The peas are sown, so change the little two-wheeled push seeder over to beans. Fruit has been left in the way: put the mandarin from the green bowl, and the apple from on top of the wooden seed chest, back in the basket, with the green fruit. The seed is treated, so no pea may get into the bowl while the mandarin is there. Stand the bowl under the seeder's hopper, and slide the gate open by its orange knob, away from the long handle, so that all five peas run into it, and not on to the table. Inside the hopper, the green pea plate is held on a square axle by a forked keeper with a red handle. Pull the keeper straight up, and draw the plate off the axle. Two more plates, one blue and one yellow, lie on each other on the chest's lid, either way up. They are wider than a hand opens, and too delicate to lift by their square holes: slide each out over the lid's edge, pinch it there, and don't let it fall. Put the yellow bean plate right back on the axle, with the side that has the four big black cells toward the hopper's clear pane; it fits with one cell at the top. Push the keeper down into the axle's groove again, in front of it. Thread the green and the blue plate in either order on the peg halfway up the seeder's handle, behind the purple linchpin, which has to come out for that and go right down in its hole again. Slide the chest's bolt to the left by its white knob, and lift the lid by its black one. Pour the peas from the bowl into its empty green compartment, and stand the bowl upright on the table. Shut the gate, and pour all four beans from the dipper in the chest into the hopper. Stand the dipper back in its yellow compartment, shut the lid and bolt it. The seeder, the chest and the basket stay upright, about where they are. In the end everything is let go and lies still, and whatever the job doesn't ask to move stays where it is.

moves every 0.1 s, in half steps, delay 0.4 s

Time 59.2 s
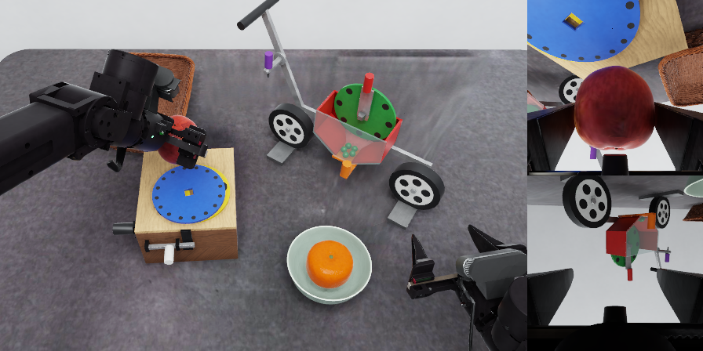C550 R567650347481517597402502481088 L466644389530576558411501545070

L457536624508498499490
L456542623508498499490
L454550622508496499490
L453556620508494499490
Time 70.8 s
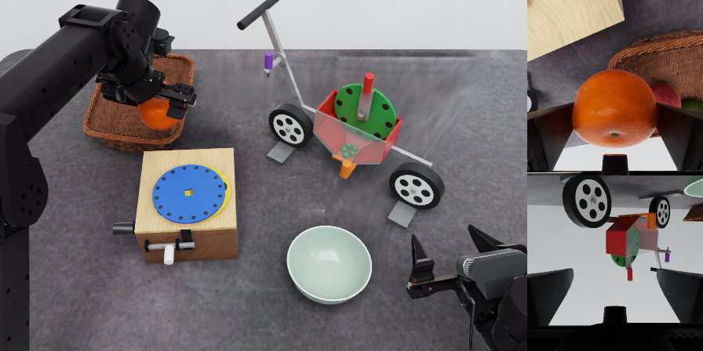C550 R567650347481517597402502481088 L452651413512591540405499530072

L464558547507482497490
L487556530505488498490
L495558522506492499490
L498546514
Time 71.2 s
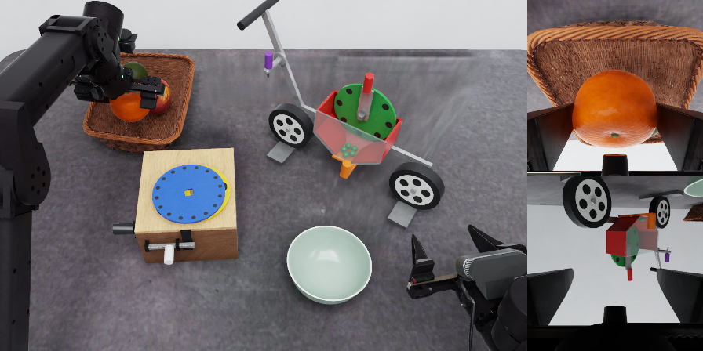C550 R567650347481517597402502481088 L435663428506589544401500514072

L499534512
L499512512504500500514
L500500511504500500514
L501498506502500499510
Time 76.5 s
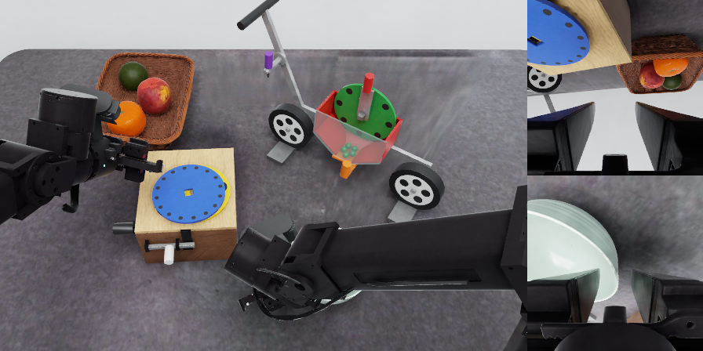C550 R514677343505586552409525466032 L449641379522564573404501528041

R497502499498498501495
R497502499498498501495
R499502498498498501495
hold
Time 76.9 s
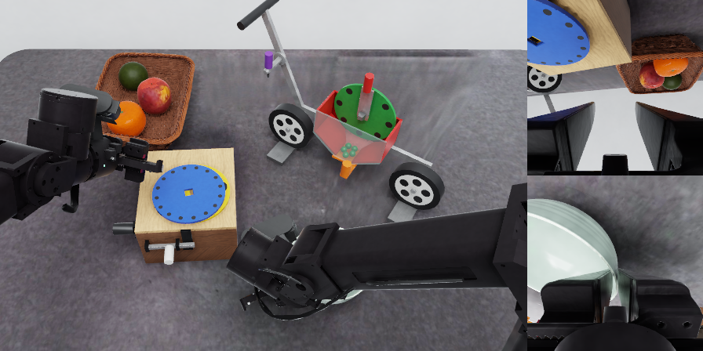C550 R514678343504585552409525466005 L449641379522564573404501528041

hold
hold
hold
R500496515
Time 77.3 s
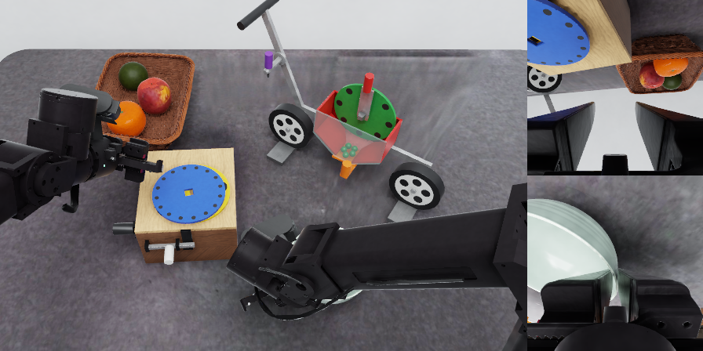C550 R514678343504586552410525465005 L449641379522564573404501528041

R503488531
R510490561
R518492584
R518496589
R514494581505498496495
R511496569505496496495
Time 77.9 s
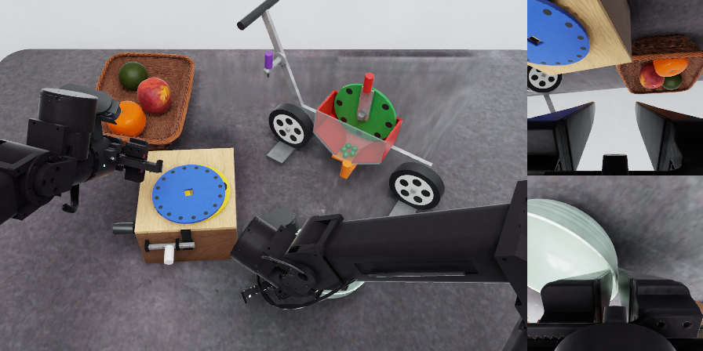C550 R514677347503587550409523465005 L449641379522564573404501528041

R511496565
R511496563
R511494563
R510494561
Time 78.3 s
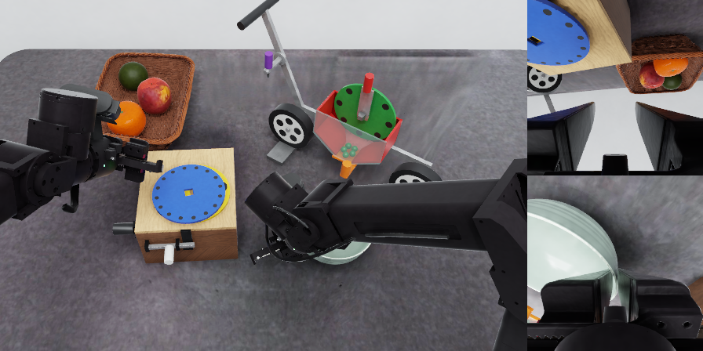C550 R517677362503586550409524466005 L449641379522564573404501528041

R511496559
R510496557
R512496556
R512496556
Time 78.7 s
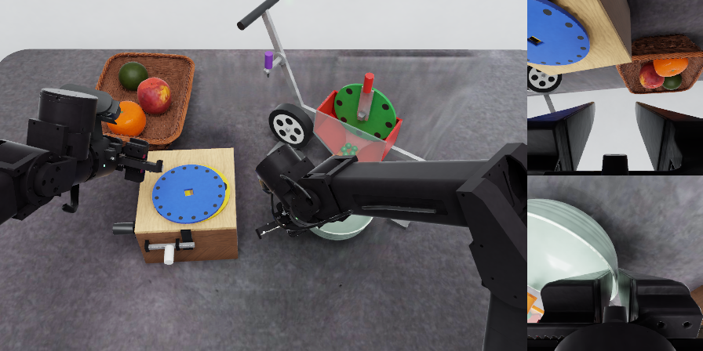C550 R519677374503586551409524465005 L449641379522564573404501528041

R514498555
R511504543
R508508532
R503506516501500497521
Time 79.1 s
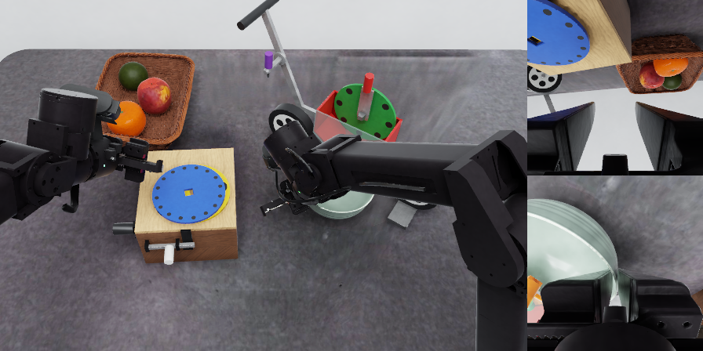C550 R521676385503586551409524465005 L449641379522564573404501528041

R501502508503500497521
R502500504501500497515
R502500504
hold
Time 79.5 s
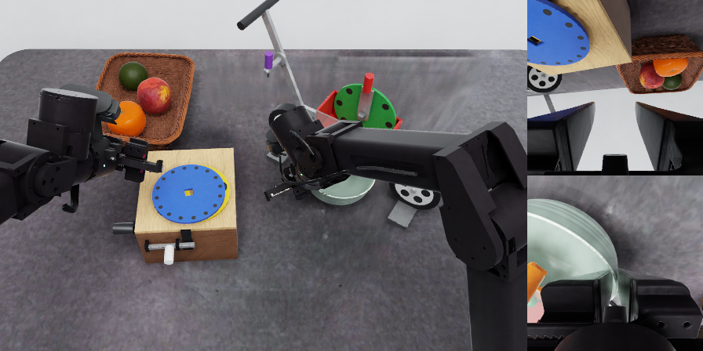C550 R523677392503586551410524465008 L449641379522564573404501528041

R503502501
R504502500
hold
hold
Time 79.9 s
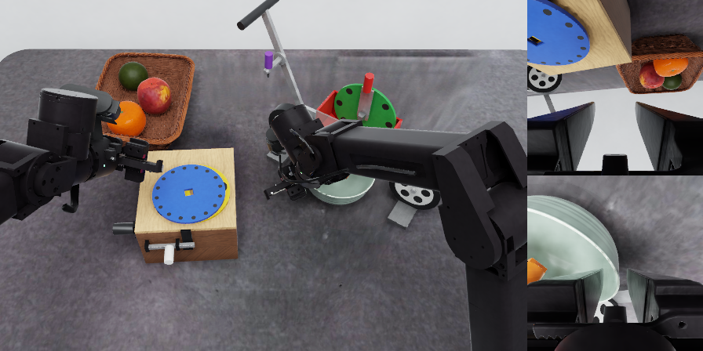C550 R522677393503586551410524465025 L449641379522564573404501528041

hold
hold
R500480489
R498462477
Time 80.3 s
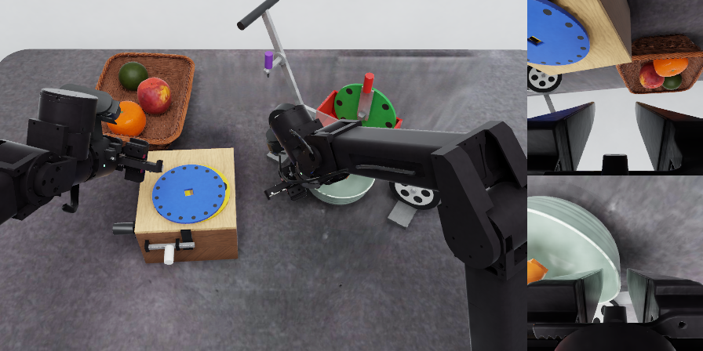C550 R523678393504586552410525465025 L449641379522564573404501528041

R499444468503502503500
R503442462505504506500
R523450454513506514500 L525506502502502499500
R540454452520510520500 L550510504504504498500
R565450454529514522500 L588518507505506496500
R583446456535516524500 L612522509505506496500
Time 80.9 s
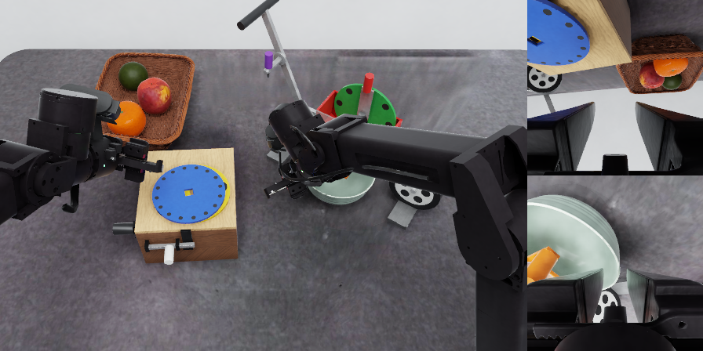C550 R523670389503585553410525465025 L449641379522564573404501528041

R603448461535518519500 L627524509506508495500
R608452463534516518500 L632522511510508493500
R610456462533514514500 L634520510510508493500
R606456457533510514500 L634520510511510495500
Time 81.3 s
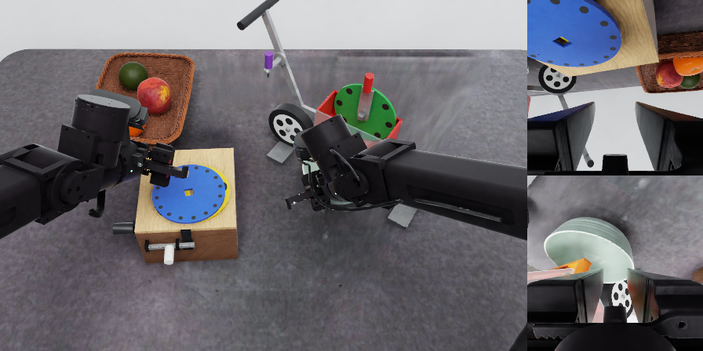C550 R533662378498578563406520473025 L462644379526563573405501532041

R600456453532508517500 L631520509511510495500
R596454450532508517500 L631522509511510495500
R580460453528506514500 L631524509509512496500
R566466457524504514500 L632528511509512496500
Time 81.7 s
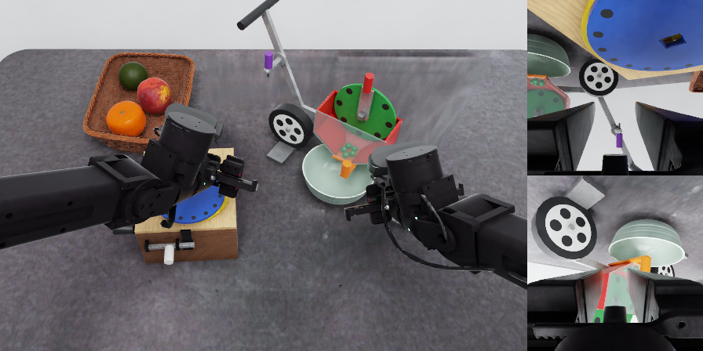C550 R555654369500563577402514488025 L488650380533559574408502540041

R543478468516500512500 L614528510507510497500
R526484475513498510500 L596528510506508499500
R508490488507496506500 L568522511504504500500
R498494495 L547518507503502501500
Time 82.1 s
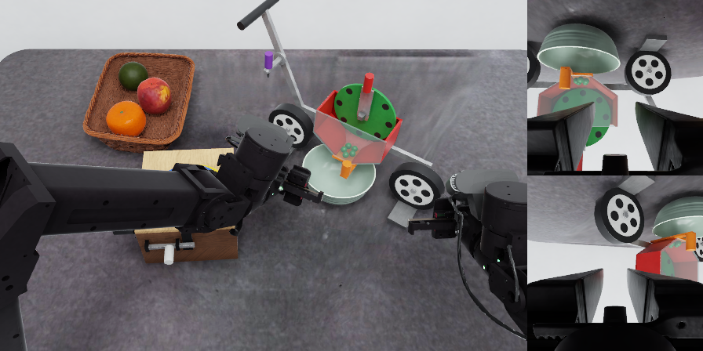C550 R574647360502547588400506499025 L515654381542553574412502548041

R493496499 L522512505
R496494500 L506510504
R496492500 L499510503
R496492500 L496512502
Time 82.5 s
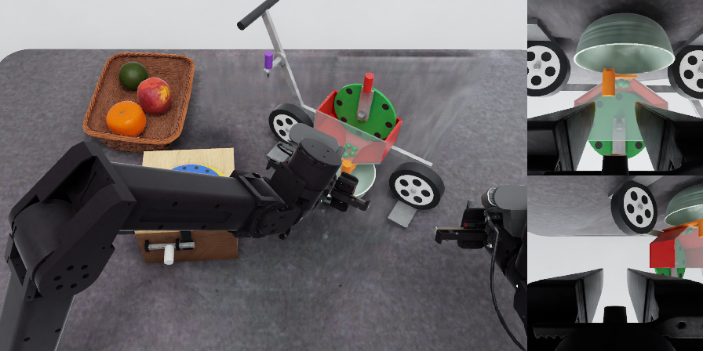C550 R580645356502542591400501501025 L532658383547550573415502553041

R497494499 L496512502
R498496501 L498512501
L498510501
L498506501
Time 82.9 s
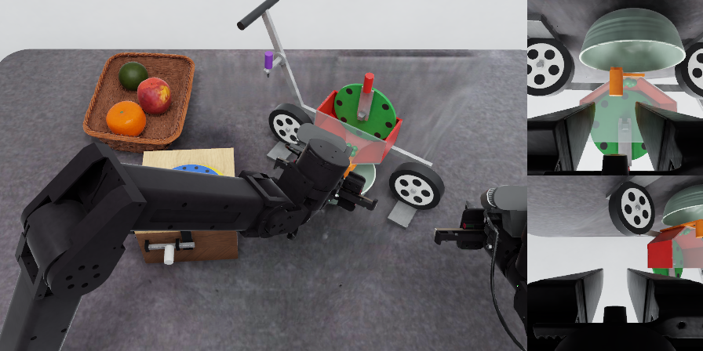C550 R580645355500542591400501500025 L534658383547549573415502553041

hold
hold
L506508513
L514516522
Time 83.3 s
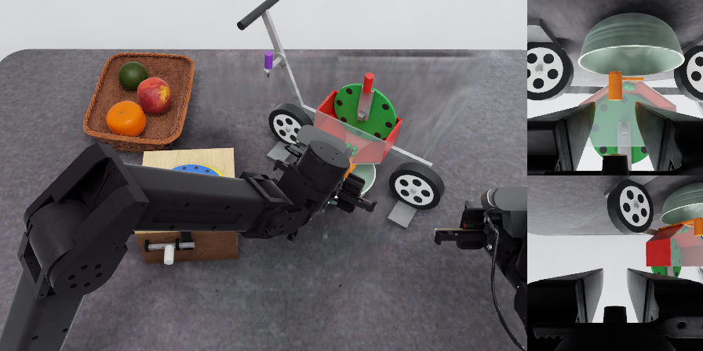C550 R579644355500541591400501499025 L534659383546550573415501553041

L516520526
L517518523
L518514520
L516516521
L510512513499504498460
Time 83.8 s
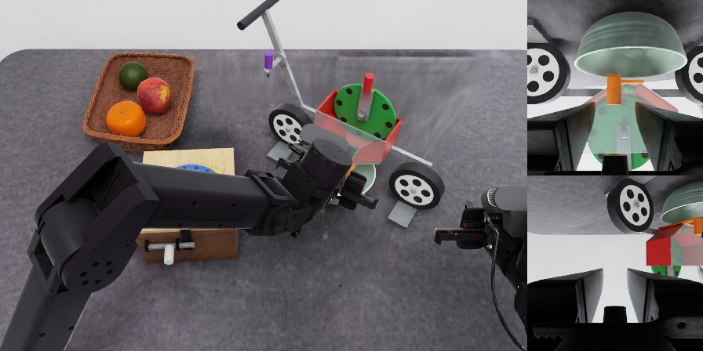C550 R579644356500541591400501499025 L535661386546550574415501552041

L505506502499504498460
L505498498499502498473
L499498503502500499485
L499498503502498499484
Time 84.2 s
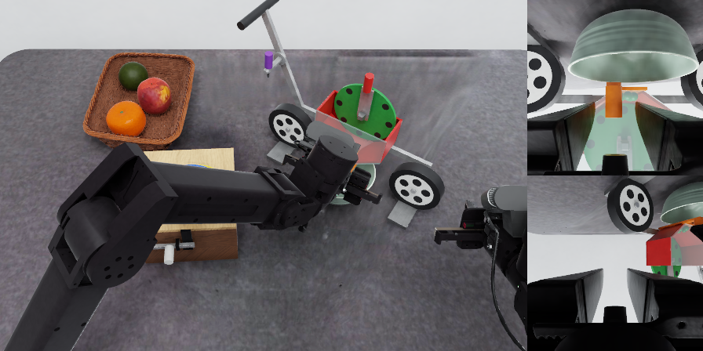C550 R579644356500541591400501499025 L538664391545550574415501552034

L501498502502500499484
L509498496
L517498490
L524498485
L526498484
L516498491
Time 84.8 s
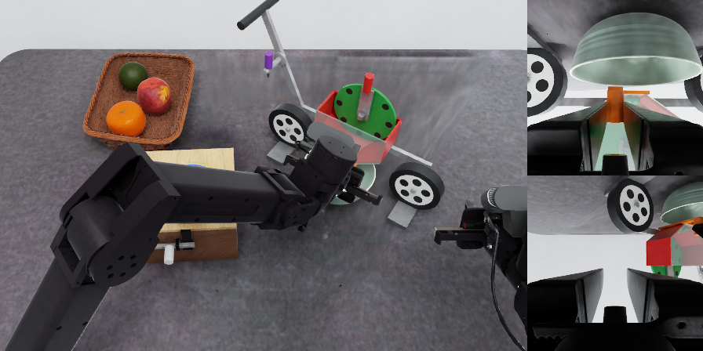C550 R579644356500541591400501499025 L539665390547550573416501554016

L514498492
L516498491
L517498490
L510498493
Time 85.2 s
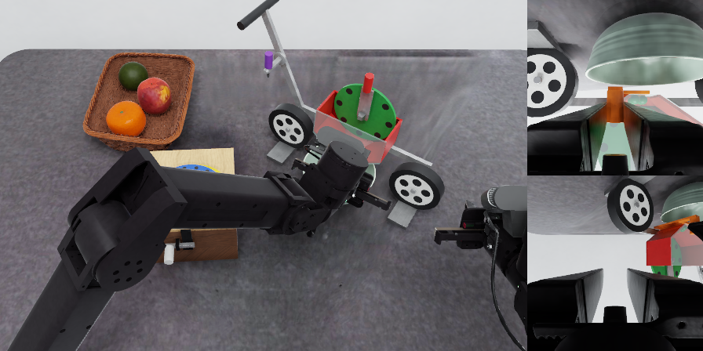C550 R579644356500541591400501499025 L542665388547550573416501554016

L510498493
L512498492
L516498491
L512498492
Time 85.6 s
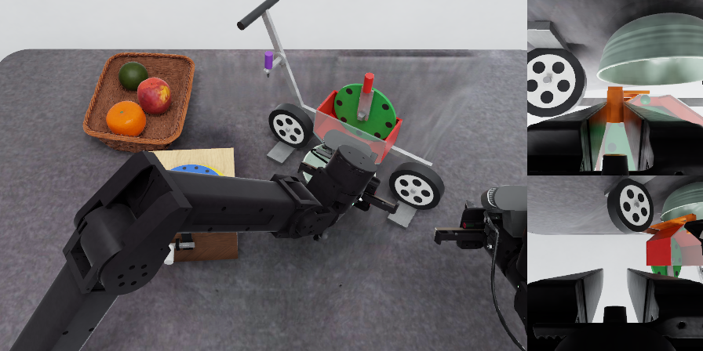C550 R579644356500541591400501499025 L545665386547550573416501554016

L507498497
L504498498
L504498498500498500521
L504498498500498500521
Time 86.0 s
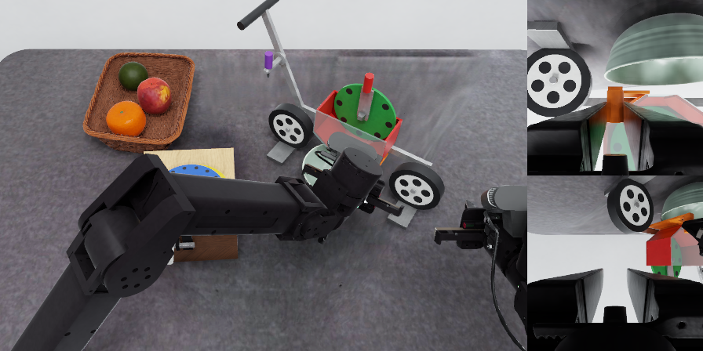C550 R579644356500541591400501499025 L546665385547550573416501554016

L504500498499500498516
L501504497
L501504497
hold
